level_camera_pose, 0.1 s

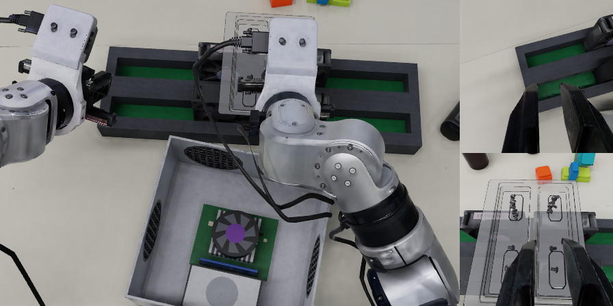R 63 586 318, 3 62 79, 100 0 -4, 22. L -151 572 304, 24 71 66, 94 0 -34, 17. Camera 721, 0 94 34, 100 0 0
R516646329503562579600500496022 L462643326524571566594500466017

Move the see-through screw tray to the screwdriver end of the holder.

R514646330505560580600499494021 L459642326524570568594500467018
